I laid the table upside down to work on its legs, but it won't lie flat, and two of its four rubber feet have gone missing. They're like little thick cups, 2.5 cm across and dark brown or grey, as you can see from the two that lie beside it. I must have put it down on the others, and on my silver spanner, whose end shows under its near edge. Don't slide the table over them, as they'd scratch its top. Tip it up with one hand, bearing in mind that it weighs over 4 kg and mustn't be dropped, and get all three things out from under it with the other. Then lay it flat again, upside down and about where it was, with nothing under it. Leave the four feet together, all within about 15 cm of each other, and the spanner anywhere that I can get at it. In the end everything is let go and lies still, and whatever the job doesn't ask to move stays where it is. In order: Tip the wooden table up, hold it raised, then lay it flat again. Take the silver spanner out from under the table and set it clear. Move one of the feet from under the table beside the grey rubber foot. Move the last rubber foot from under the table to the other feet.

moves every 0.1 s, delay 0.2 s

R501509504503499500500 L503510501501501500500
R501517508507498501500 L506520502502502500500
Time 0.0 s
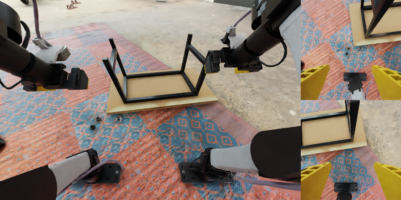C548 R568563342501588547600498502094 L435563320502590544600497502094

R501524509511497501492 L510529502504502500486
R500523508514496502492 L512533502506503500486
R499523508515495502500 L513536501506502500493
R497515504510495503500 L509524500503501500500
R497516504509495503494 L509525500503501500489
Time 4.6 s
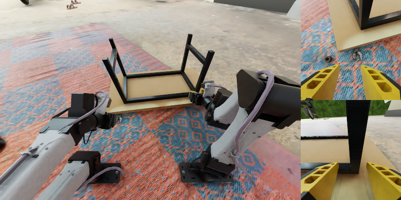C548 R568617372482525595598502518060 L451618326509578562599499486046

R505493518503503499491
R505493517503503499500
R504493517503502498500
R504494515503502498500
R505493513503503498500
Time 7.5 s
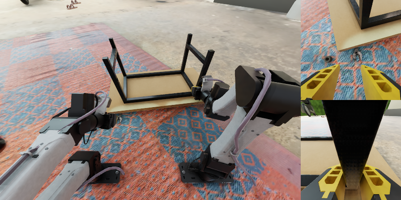C548 R568614380484529594599500517021 L451618326509578562599499486046

R500474508492501499490
R500473508492501499490
R499470510490502499490
R499467512489502499490
R499465514488502499490
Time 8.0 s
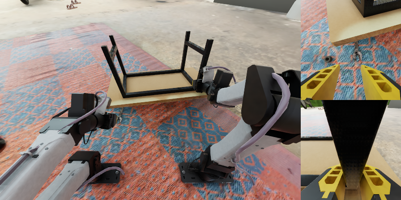C548 R568605383484541590598500518021 L451618326509578562599499486046

R499465515488502499490
R498465517488502499490
R498466518487502498490
R498467519487502498490
R498468520487502498490
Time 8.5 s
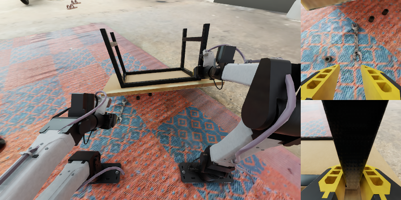C548 R566592391486558580598500518021 L451618326509578562599499486046

R498469521487502499490
R498470522488502498490
R499473521489502499490
R499475520489502499490
R499478518490502499490
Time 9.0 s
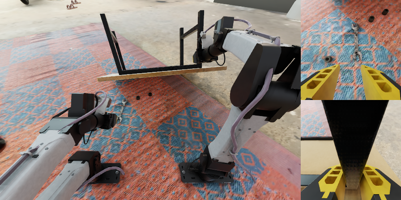C548 R565581400488574566598500518021 L451618326509578562599499486046

R500481516492502499490
R501487509496502500490
R502492503
R502495499
R502496498
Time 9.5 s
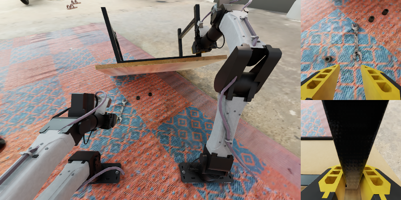C548 R564576407489581558598500518021 L451618326509578562599499486046

R502496498
R502496499
R502496499
R501496499
R501496499
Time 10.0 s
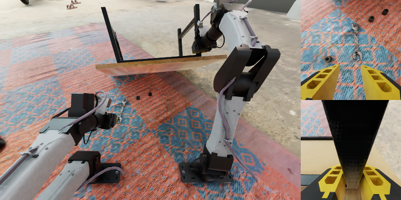C548 R564576407489581558598500518021 L451618326509578562599499486046

R501496499
R500496499
R500496499
R500496499
R500496499 L504504510501499500500
R500496499 L507508519
R500496499 L510516526498497500500
R500496499 L510523528495495500500
R500497499 L510522528496494500500
R500496499 L508519528497494500495
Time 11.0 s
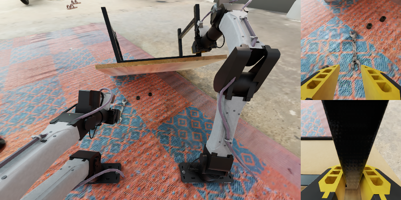C548 R564576407489581558598500518021 L455621336510576564599500485046

R500497499 L506512528499494500495
R500497499 L505508527500495500500
R500497499 L505501527502496500500
R500497499 L505498523502497500500
R500497499 L503499519502497499500
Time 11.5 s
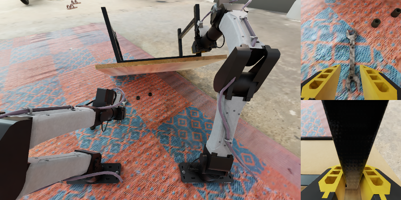C548 R564576407489581558598500518021 L458630344507579561599500489041

R500497499 L502500517502498499500
R500497499 L502501515
R500497499 L502501513
R500497499 L502500514
R500497499 L501500513
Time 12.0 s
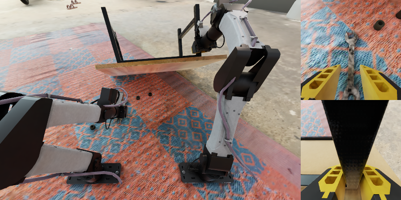C548 R564576407489581558598500518021 L459633347506579561599500490041

R500497499 L501501513
R500497499 L501498512
R500497499 L501498509
R500497499 L500498507
R500498499 L500498507
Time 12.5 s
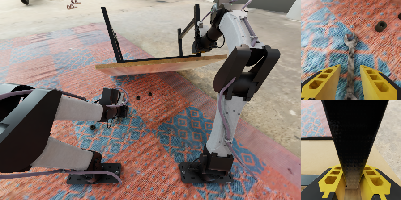C548 R564576407489581558598500518021 L459634349506578562600500490041

R500498499 L500498507
R499498499 L500497507
R499498499 L500498505
R499498499 L500498504
R500498499 L500498503
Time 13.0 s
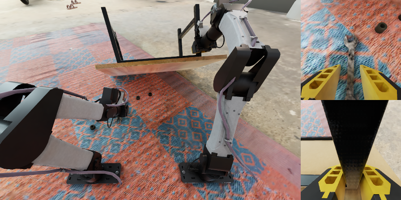C548 R564576407490581558598500517021 L459634351506578562600500490041

R500498499 L500498502
R499498499
R499498499
R499498499
R499498499 L500499500500499500460
L500499500500499500460
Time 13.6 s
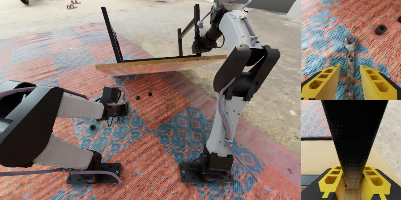C548 R564576407490581558599500517021 L459634351506578563600499491041

L500499500500499500486
L500499500501500500488
L500499500501500500489
L500499500500500500489
hold
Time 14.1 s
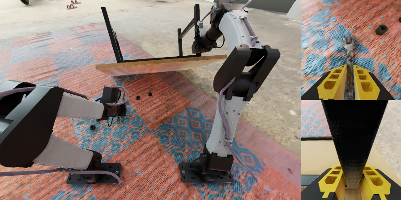C548 R564576407490581558599500517021 L459634351506578562600500492013

hold
L500492500
L500484499
L500475497
L501468499504500500490
L502472504505500499490
L502481507505500499490
L502491505503500500490
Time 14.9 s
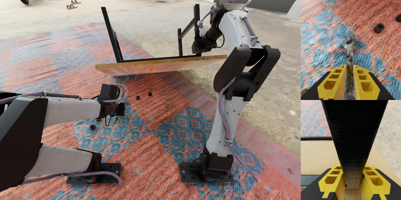C548 R564576407490581557599500517021 L459628348505579561600500492013

L501494503
L501494503
L501494503
L501494503
L501495503
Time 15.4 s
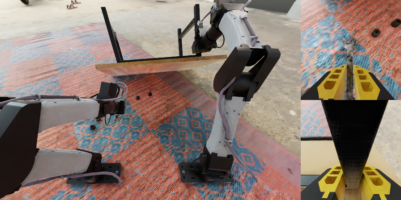C548 R564576407490581557599500517021 L459627349505579561600500492013

L501497502
hold
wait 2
L504500495500504499490
L507500490500508499490
L514502478500515500490
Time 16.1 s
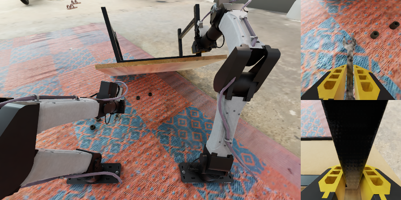C548 R564576407490581557599500517021 L459625350505578563600500492013

L520509466498522501490
L523516456496527501490
L524519454495529501490
L526518454496530501490
L527517454496531501490
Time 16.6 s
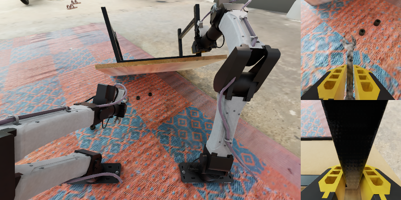C548 R564576407490581557599500517021 L465622341518575563596500472013

L527517453496531501490
L526517454496531501490
L518516466497523501490
L516517468497521501490
L514519468496520501490
